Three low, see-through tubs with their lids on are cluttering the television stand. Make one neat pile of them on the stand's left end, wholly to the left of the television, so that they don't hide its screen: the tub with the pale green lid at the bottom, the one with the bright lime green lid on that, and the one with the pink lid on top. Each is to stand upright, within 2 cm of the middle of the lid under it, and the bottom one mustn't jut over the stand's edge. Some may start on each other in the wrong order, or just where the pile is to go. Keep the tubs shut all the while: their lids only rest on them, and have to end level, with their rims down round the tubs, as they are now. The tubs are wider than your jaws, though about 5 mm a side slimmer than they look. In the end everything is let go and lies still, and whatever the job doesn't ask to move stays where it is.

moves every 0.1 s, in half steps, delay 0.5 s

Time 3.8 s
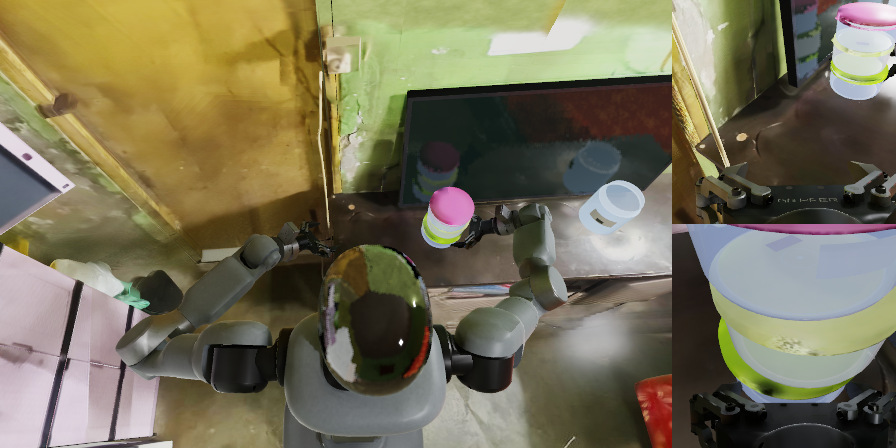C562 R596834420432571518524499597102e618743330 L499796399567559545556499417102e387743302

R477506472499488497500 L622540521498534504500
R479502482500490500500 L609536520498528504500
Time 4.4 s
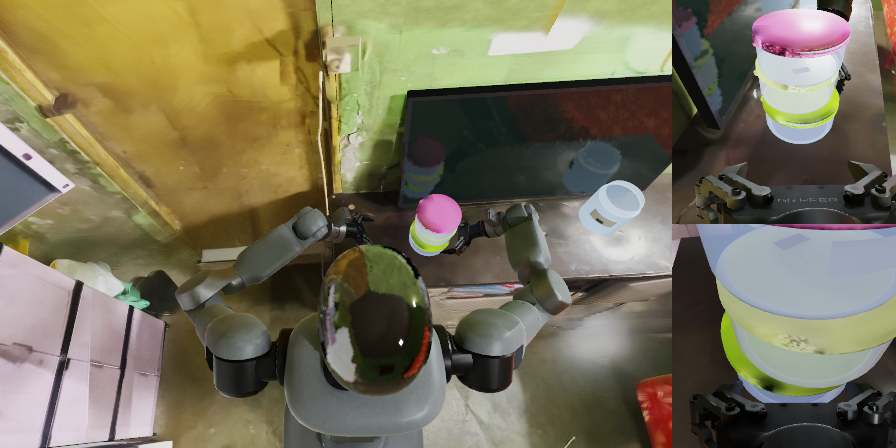C562 R584834412430571508511499599102e620743327 L540804403578560516521499402102e413749335

R502502496e507488505 L503506499
R504502495
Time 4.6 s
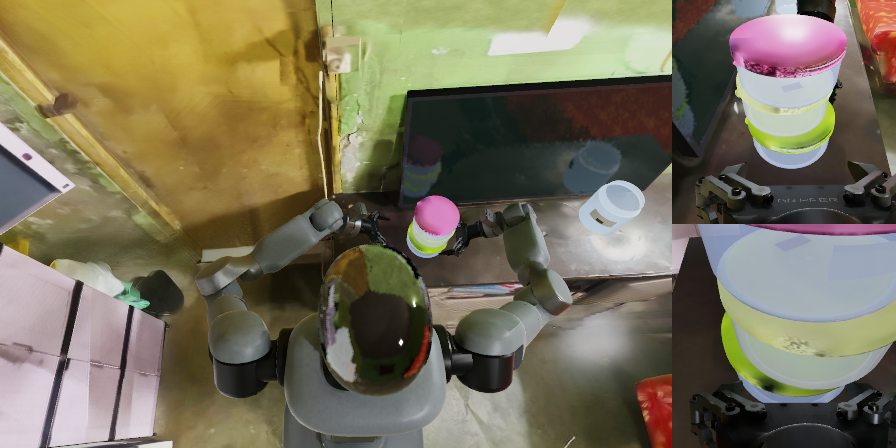C562 R583834411430571507509499600102e621743326 L550807404579560509512499401102e422749342

hold
hold
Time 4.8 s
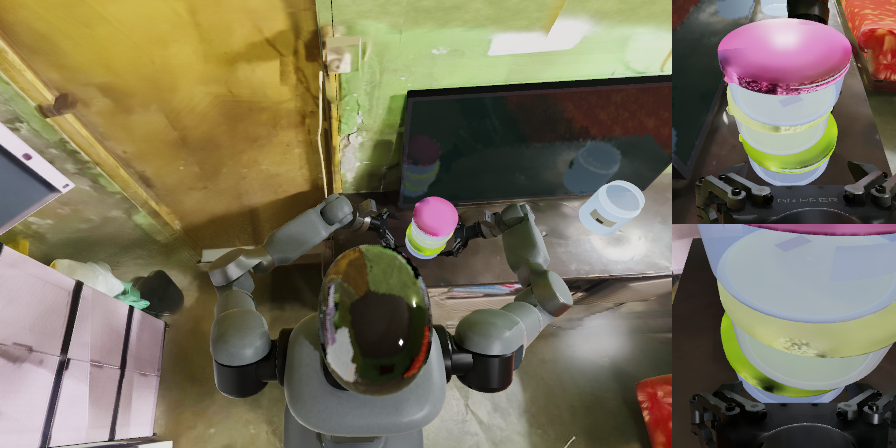C562 R582834411430571506508499600102e621743326 L553808406579561507510498400102e426748345

R499502497
hold
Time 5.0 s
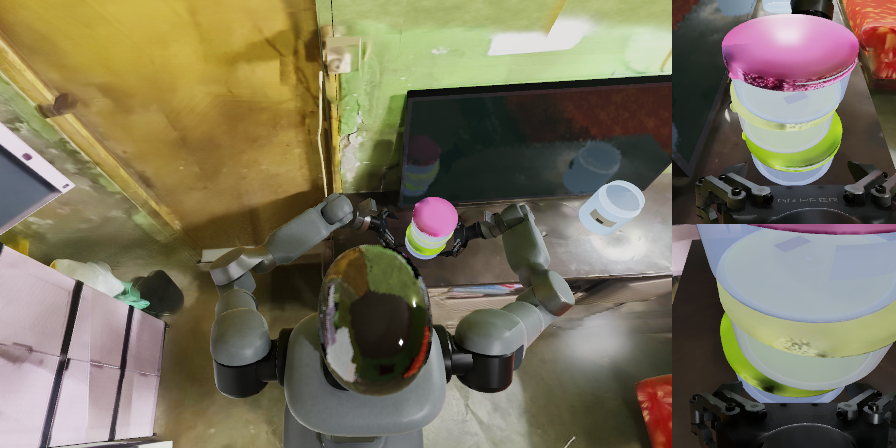C562 R582834410430571506508499600102e622742326 L553809406579561507510498400102e427748345

hold
hold
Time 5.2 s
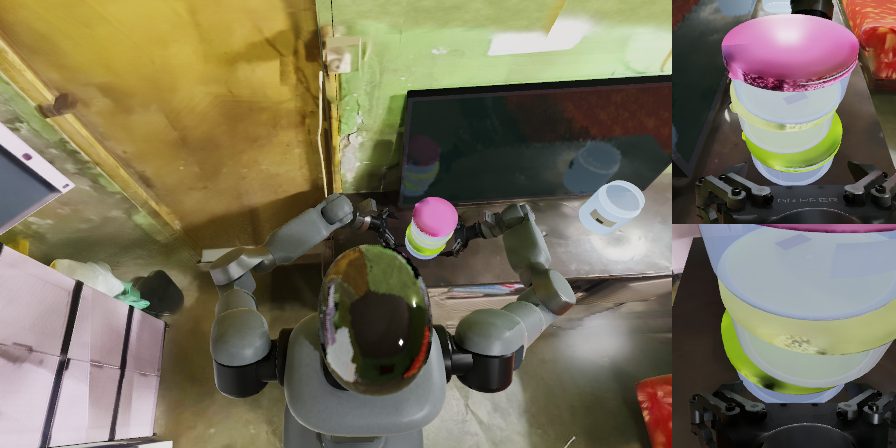C562 R582834411430571506508499600102e622742326 L553809406579561507510498400102e427748345

hold
L501498503
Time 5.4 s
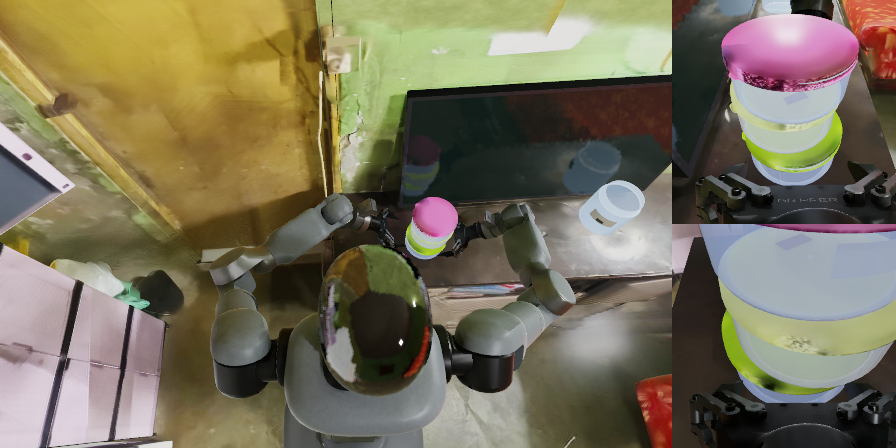C562 R582834410430571506508499600102e622742326 L553809406579561506509498400102e427748345

R502500501 L502498505
R511498500 L505496513
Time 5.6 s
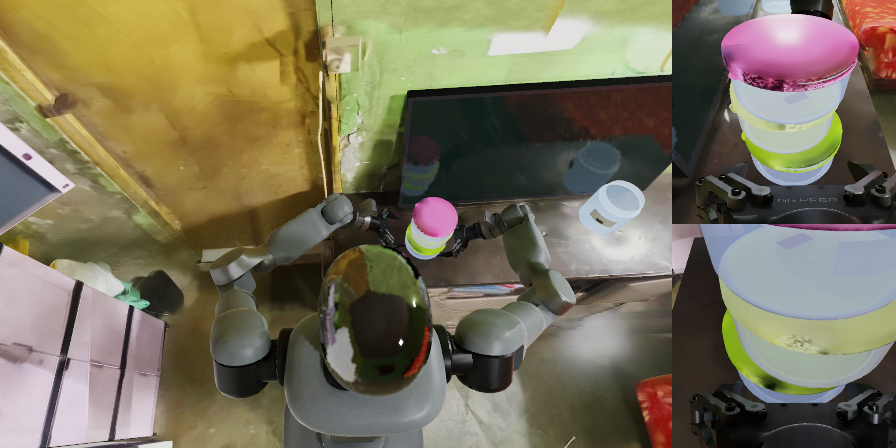C562 R582834410430571506508499600102e622742326 L553809406579561506509498400102e427748345

R520496500 L506496520
R543476502498498499500 L505496518
R561456505e519466517 L501498512e502486514
R561424520501496498500e524452519 L499500506e497486512
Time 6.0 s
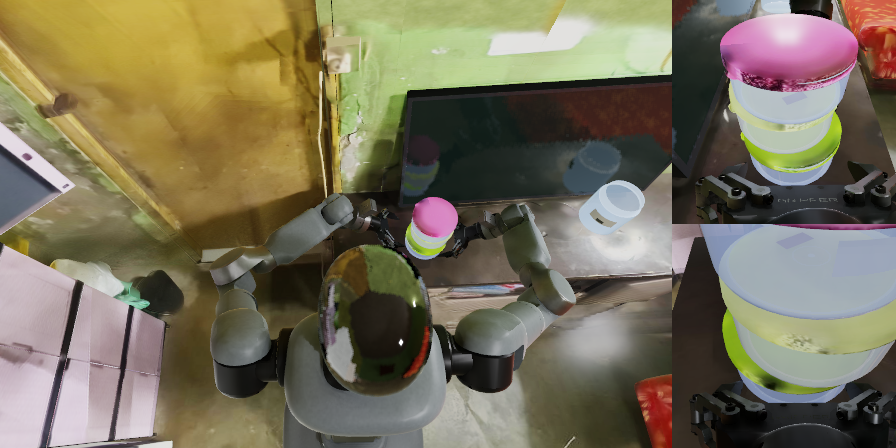C562 R582834410430571506508499600102e622742326 L553809406579561506509498400102e427748345

R553410519499492497500 L497500507
R532404527502490501500 L493502506
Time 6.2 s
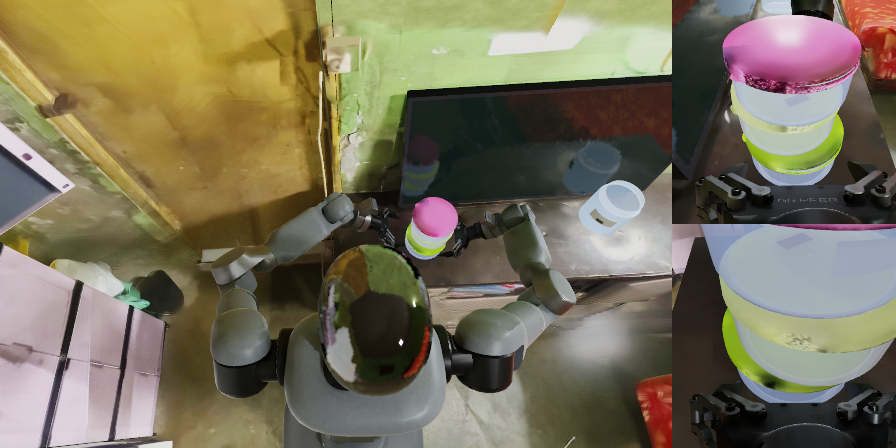C562 R584834410430571506508499600102e622741326 L554808407579561506509498400102e429748346

R524412526502490501500 L496500505
R521446516 L496498505
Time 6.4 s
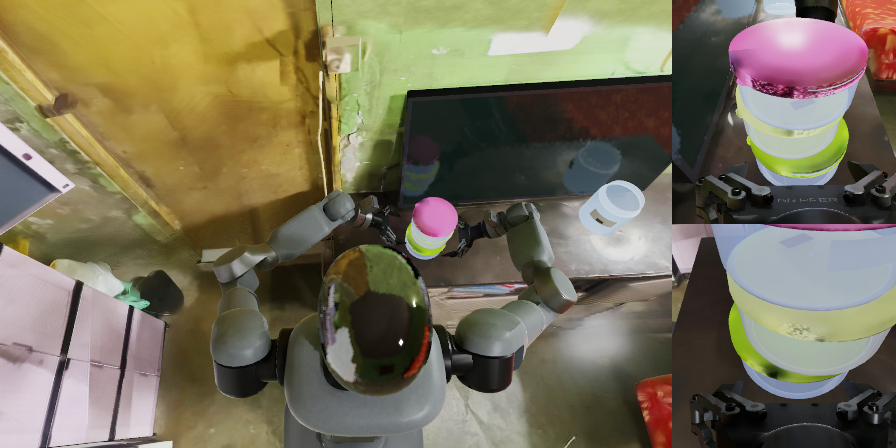C562 R588829411429570505507500600102e624738328 L555808408579561506509498400102e429747347

R527480503498496495500 L498498504
R517500497 Le497490507
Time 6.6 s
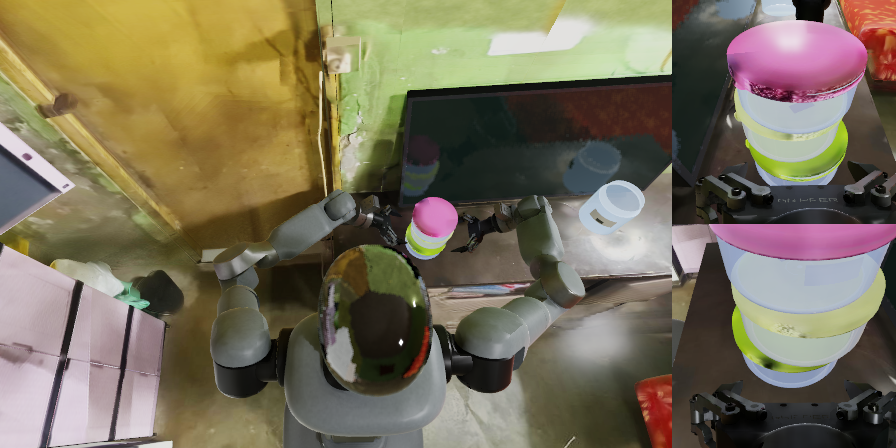C562 R594820412430571502503500600102e626734330 L555808408579561506508498400102e429746348

R507500499 Le497490507
hold
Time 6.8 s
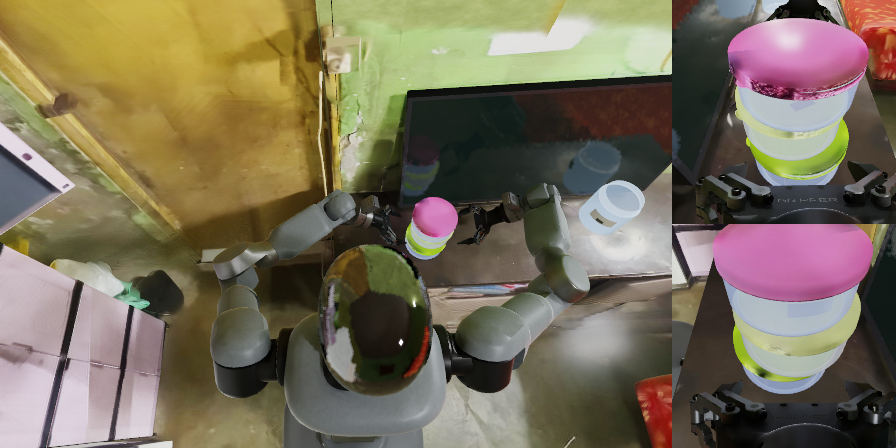C562 R595810415428569501500499600102e627729333 L555808408579561506509498400102e429746348

hold
hold
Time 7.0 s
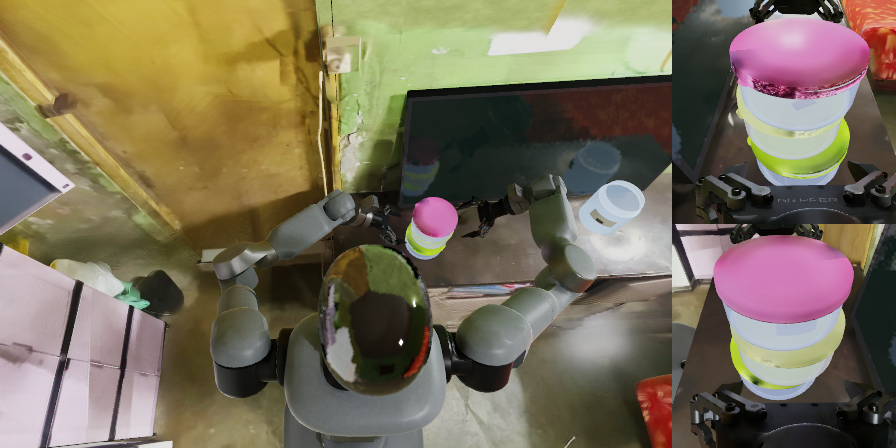C562 R597808416429570500499499600102e628724335 L555808409579561506509498400102e429745348

hold
R496504498 L504502500
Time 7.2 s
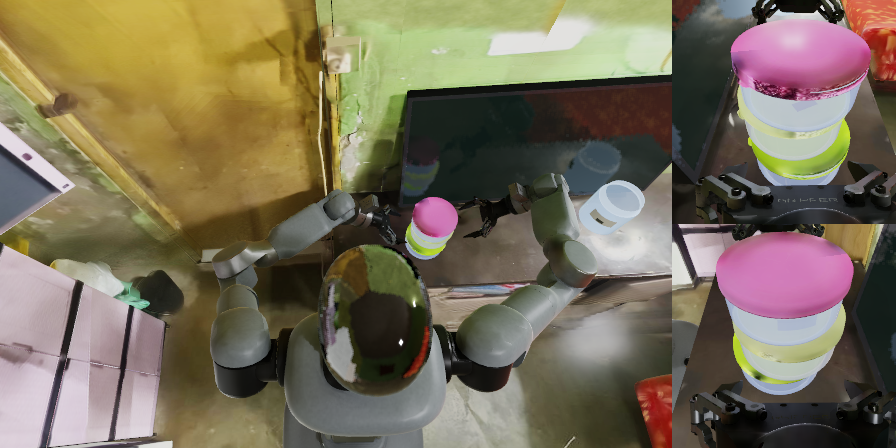C562 R598808416430571499499500600102e628723336 L555808409579561506509498400102e429745349

R492506499 L510504502
R469522495 L531516505
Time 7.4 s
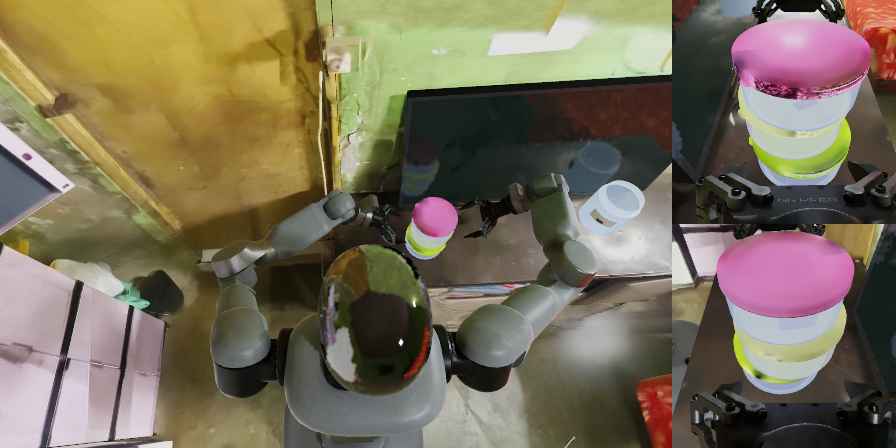C562 R598808416430571499498500600102e628723336 L555808409579561506509498400102e428745349

R450536493 L552524506
R442542487 L559530504
R441538489e499504497 L553530508
R449528491e503498499 L540520509e543492517
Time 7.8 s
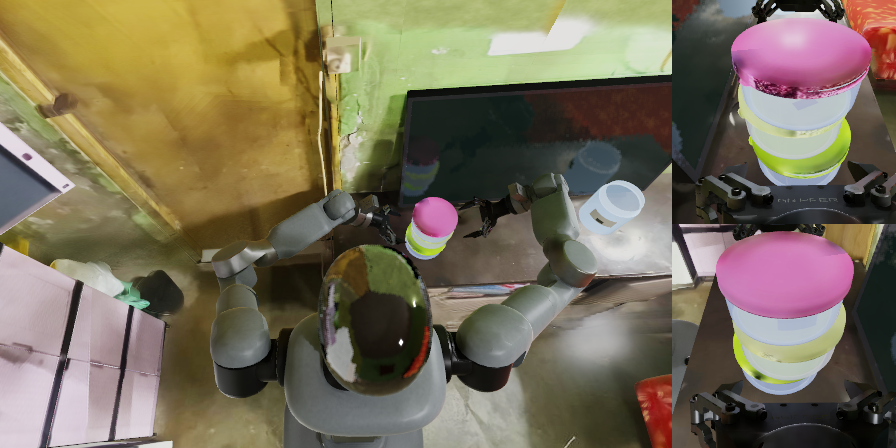C562 R597808416429571499499500600102e629723336 L555809409579561506509498400102e430745349

R463516490 L531512505e530488516
R477504497 L517504505
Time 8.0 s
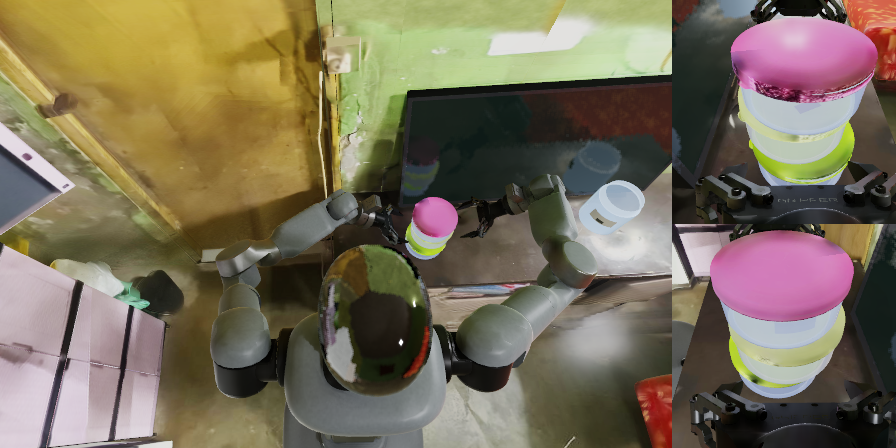C562 R593811416430571500499499600102e629724335 L560811409579561506509498400102e434745350

R487500494 L513500499
R489494495 L509490500
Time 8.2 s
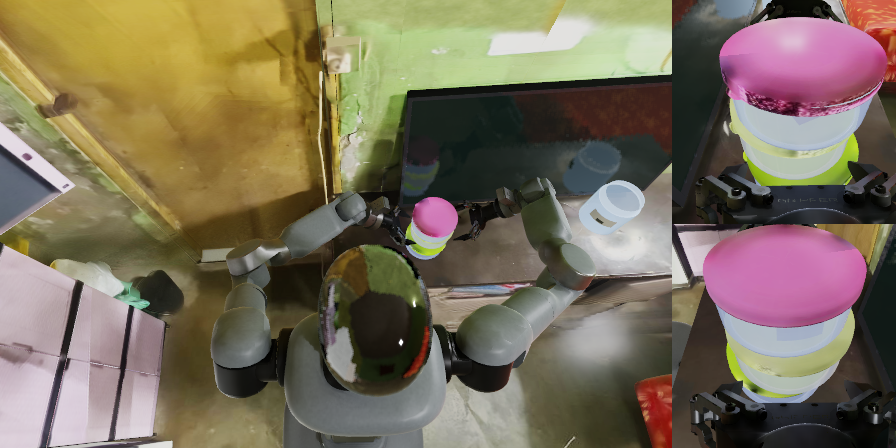C562 R588815415429571500500499600102e628725335 L566813410579561506509498400102e439746351

R489490495 L507484499
R489476495 L509470500
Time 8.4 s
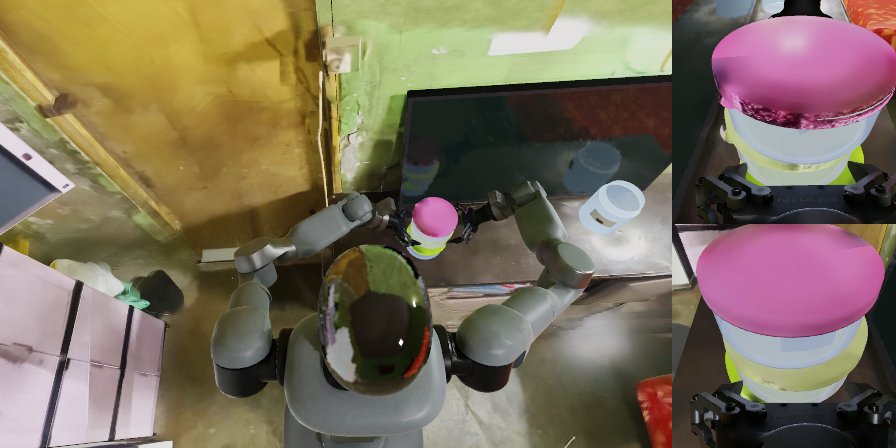C562 R584816415430571500499500600102e629724335 L569815410579561506509498400102e442745352

R488464497e518472495 L508458501
R490470498e514474498 L509462504e491478516
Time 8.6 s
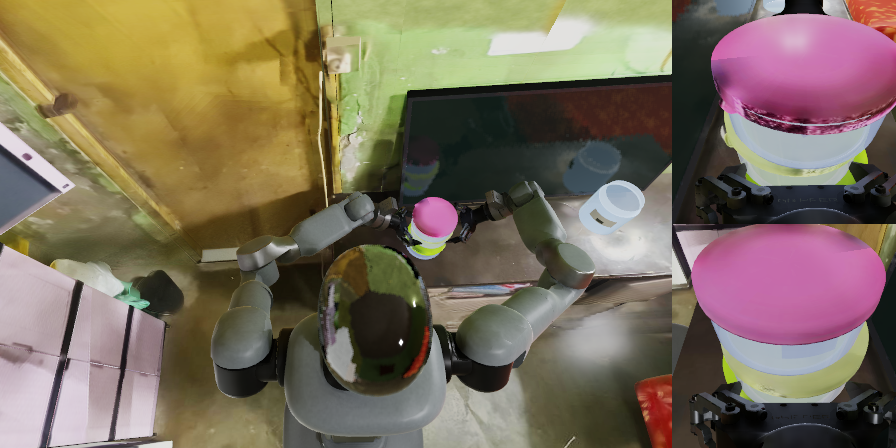C562 R584816415430571500500500600103e629724334 L570815410579561506509498400102e443745353

R490484498 L510472502e494480515
R489496495 L508484501
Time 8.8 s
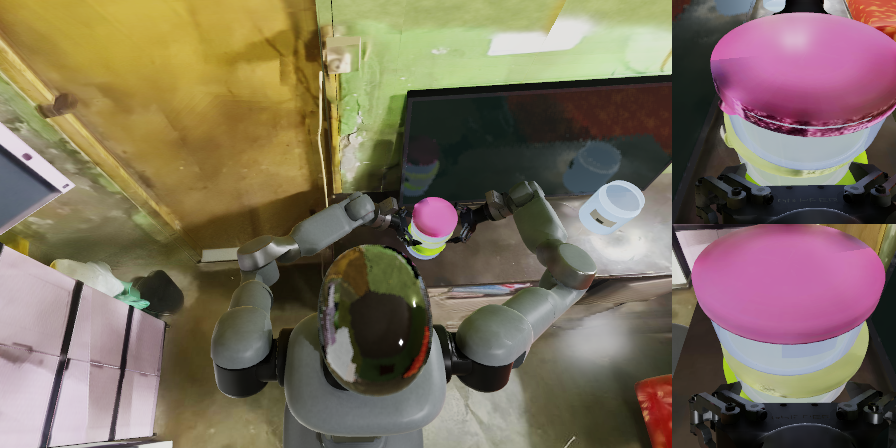C562 R584816414430572500500500600103e630724334 L570815410578562506509498400102e443745353

R489498495 L506488501
R489500495 L507490499
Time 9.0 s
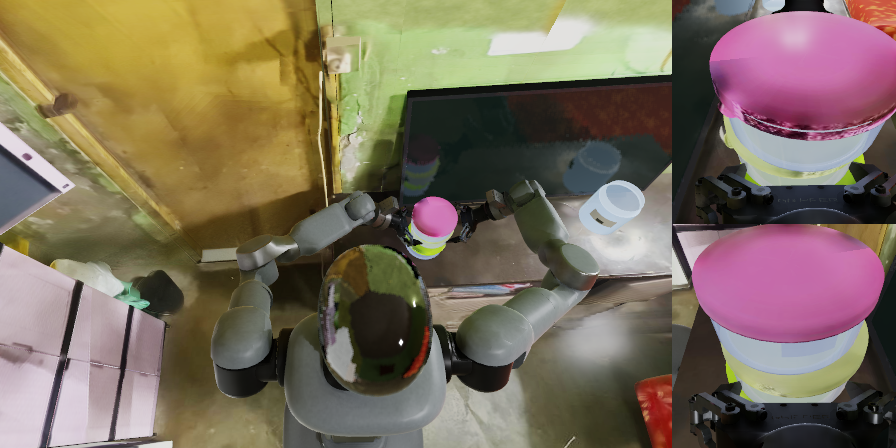C562 R584812414430571500500500600103e631722333 L570812410578562506509498400102e442744354

R489500495 L509490500
R489500495 L509490500
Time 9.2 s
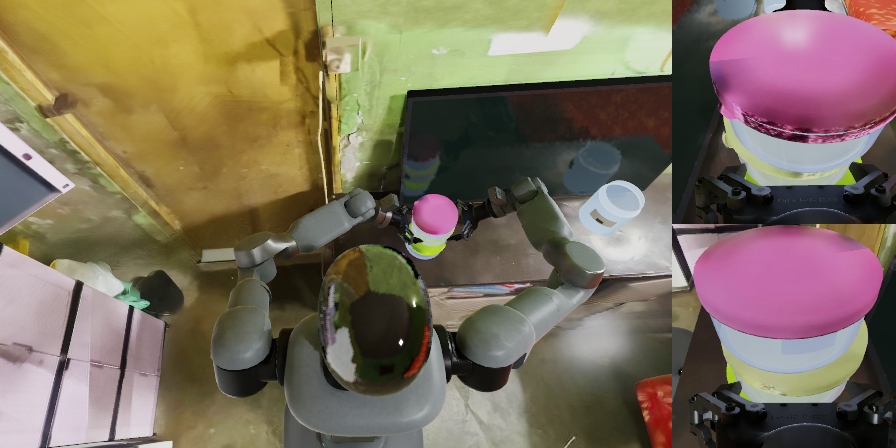C562 R584811415430571500500500600103e632720333 L570810410578562506509498400102e442742355

R491500496 L508490501
R491500496 L508490501
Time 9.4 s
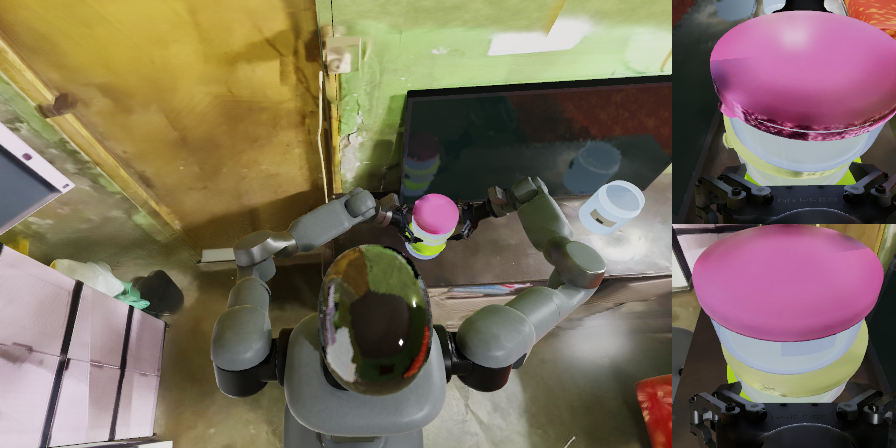C562 R584810415430571500500500600103e632720333 L570810410578562506509498400102e441742355

R491500496 L509490500
R485500495 L503490499
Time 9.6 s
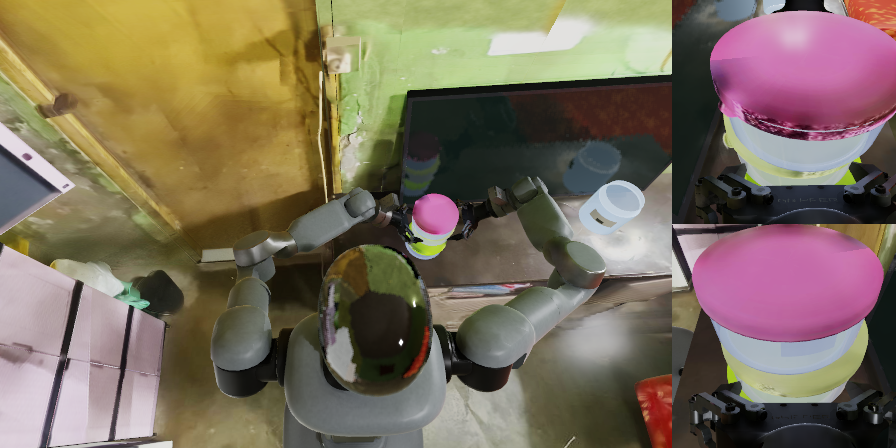C562 R584810415430571500500500600103e632720333 L570810410578562506509498400102e441742355

R477500492 L496490498
R448498484 L468488488
R423498477500496500500 L441486480501498498500
R395496471501492503500 L415486474
R386496465499492502500 L407484468501496498500
R382500465499492502500 L401488467
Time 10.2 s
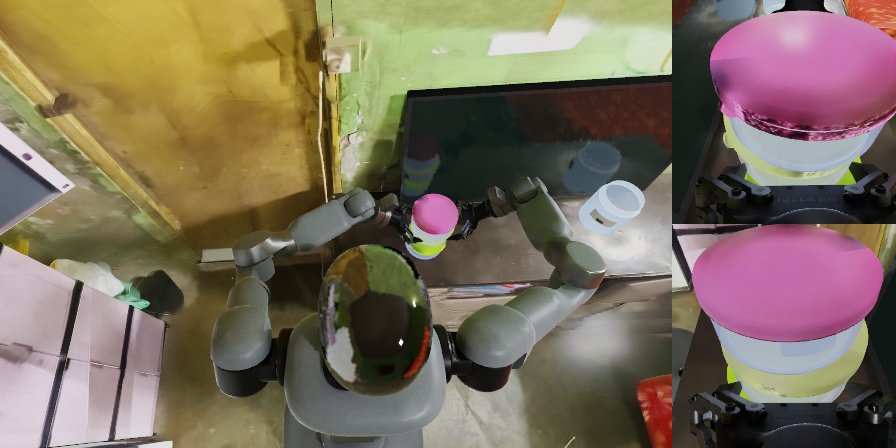C562 R583810415430571500500500600103e632719333 L568810410578562506509498400102e439742355

R381502467499492502500 L403490468501498498500e405482458
R380506471500492500500 L400494473501498498500
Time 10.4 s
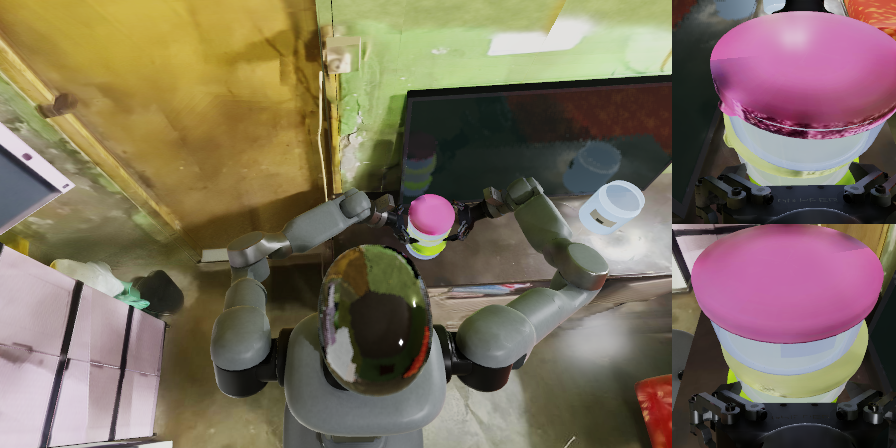C562 R576810413430572500500499600103e633719331 L561809409578562507510498401102e433742353

R379508473500492500500 L399500475501496498500
R392528476499492502500e464546517 L412522481
